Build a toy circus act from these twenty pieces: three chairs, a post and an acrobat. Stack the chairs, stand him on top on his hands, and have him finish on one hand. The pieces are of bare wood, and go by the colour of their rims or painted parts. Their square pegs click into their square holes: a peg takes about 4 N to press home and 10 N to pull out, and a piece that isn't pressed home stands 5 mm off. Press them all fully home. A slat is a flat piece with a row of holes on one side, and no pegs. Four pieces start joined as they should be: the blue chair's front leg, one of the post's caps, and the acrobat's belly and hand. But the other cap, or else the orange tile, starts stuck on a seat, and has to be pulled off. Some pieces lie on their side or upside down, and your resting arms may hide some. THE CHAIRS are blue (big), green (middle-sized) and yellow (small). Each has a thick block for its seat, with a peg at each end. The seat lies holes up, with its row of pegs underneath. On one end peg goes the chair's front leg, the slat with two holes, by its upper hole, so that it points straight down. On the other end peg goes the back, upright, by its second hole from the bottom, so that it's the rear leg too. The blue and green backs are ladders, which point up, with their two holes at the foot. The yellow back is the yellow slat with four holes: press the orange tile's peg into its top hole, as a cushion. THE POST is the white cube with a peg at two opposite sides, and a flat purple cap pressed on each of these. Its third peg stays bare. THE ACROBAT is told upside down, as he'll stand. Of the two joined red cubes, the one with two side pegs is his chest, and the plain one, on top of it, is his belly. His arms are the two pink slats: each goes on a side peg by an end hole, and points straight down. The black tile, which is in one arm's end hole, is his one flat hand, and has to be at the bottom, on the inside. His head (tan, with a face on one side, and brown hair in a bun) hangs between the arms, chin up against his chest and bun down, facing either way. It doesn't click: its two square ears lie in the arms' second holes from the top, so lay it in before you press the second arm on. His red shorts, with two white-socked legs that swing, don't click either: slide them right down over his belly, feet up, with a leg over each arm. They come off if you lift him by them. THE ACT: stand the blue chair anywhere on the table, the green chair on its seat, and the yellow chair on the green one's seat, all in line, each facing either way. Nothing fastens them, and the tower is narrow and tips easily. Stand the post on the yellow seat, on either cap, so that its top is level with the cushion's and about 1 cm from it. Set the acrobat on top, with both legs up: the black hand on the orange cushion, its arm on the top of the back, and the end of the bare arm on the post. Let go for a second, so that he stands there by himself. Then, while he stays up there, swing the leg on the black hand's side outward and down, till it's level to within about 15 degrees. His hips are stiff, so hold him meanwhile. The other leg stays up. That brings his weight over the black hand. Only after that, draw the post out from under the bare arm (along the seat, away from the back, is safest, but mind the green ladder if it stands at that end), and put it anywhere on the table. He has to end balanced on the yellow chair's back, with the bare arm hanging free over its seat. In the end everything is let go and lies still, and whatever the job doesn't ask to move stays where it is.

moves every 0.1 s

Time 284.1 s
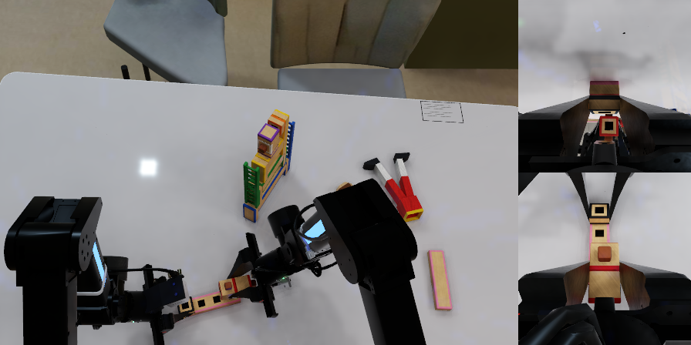C559 R486746326426565482475499597031 L465751319570569518475501597031

R503505499499501497490 L499502500
R503505499499501497490 L498502500
R503504499 L498502500
R503505499 L499502500
R503505499 L499502500
R503504499 L498502500
R503504499 L498502500
R501498501500500499490 L498502500
R498492502501500501490 L498502500
R498491502 L499502500
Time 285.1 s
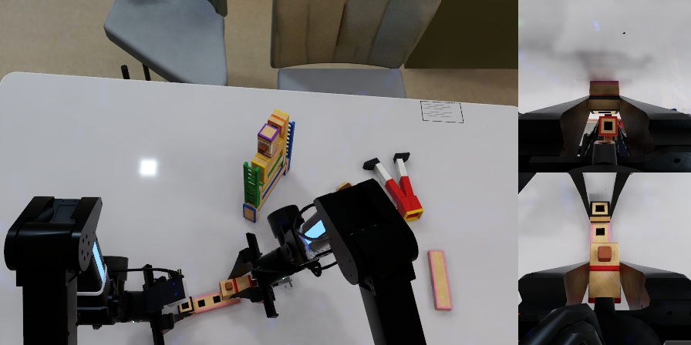C559 R486746326428567482476499597031 L465751319570569518475501597031

R497490502500500503490 L498502500
R495488503500500504490 L498502500
R494487503500500505490 L499502500
R493486504500500506490 L499502500
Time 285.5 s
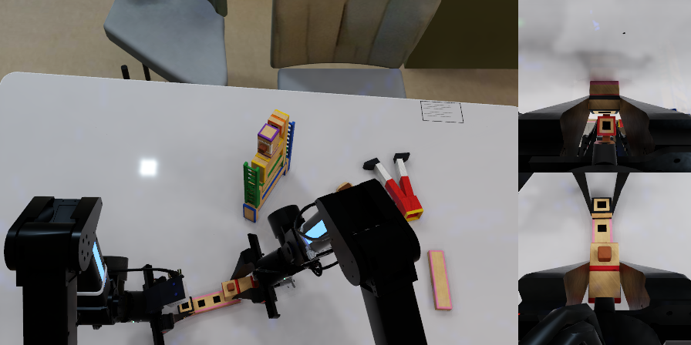C559 R488746326430569482476501597031 L465751319570569518475501597031

R492484504501500507490 L498502500
R491484504501499508490 L498502500
R490485505501499508490 L498502500
R490485506501499508490 L498502501
